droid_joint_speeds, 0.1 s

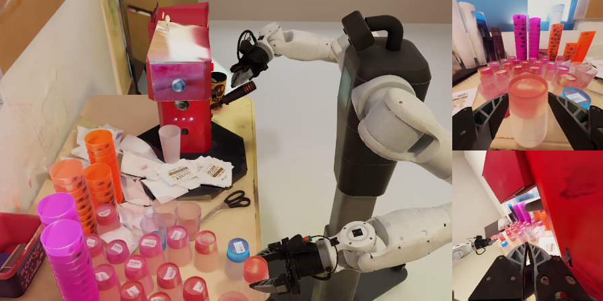R joints -128 -36 133 -117 64 34 54, 347 -247 298, 51 82 -24, 74 -57 -36, 0. L joints 151 -76 -112 -130 -25 0 -3, 285 339 121, 95 7 -31, 7 -100 -1, 61. Camera 325 980 965, 3 -80 -60, -100 -4 0

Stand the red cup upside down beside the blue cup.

[0.00, 0.00, 0.00, 0.00, 0.00, 0.00, 0.00, 1.00, -0.15, 0.02, 0.12, 0.16, 0.07, -0.03, 0.03, 0.37]
